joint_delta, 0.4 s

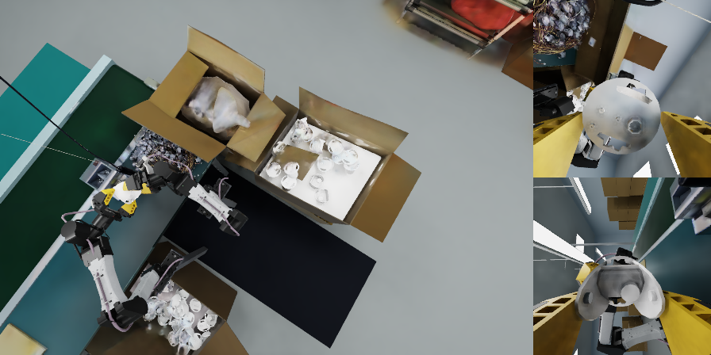R joints -6 36 37 -2 -60 90, 219 -97 347, 58 81 0, -2 1 -100, 81. L joints -26 70 60 -7 62 -97, 234 -54 350, 3 -99 -14, 38 -12 92, 94. Camera -286 -298 1267, 9 -13 -99, -85 -53 0

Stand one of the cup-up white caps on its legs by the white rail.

R500500502501499500494 L500500500499500500494
